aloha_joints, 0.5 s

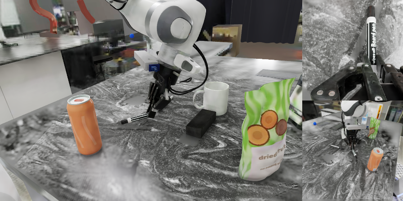R joints -2 6 0 -119 15 103 24, 465 48 38, -34 26 -90, 55 84 3, 15. Camera 28 -363 365, 66 62 -43, 65 -75 -8
[-0.029, 0.096, -0.002, -2.078, 0.260, 1.792, 0.413, 0.17]

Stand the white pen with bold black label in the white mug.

[-0.026, -0.073, -0.003, -2.051, 0.062, 1.975, 0.379, 0.00]
